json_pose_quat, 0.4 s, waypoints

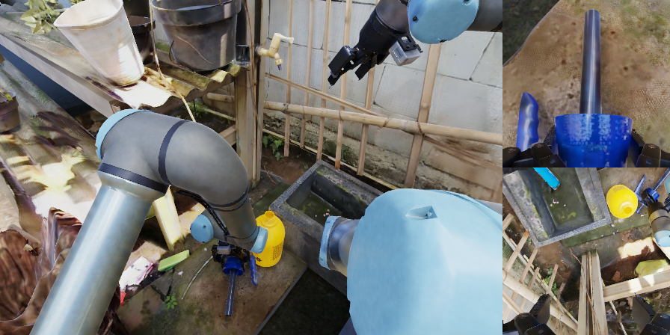R 373 -357 711, 49 1 -87, -2 100 0, 87. L 385 -30 41, -34 6 -94, 52 85 -13, 72. Camera -86 138 961, 68 -35 -65, -46 -89 0
{"right": {"position": [0.373, -0.357, 0.711], "rotation": [0.252, -0.012, 0.968, 0.001], "gripper": 0.087}, "left": {"position": [0.385, -0.030, 0.041], "rotation": [0.173, -0.276, -0.945, 0.019], "gripper": 0.072}}

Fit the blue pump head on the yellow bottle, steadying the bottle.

{"left": {"position": [0.386, -0.030, 0.070], "rotation": [0.173, -0.277, -0.945, 0.020], "gripper": 0.032}}
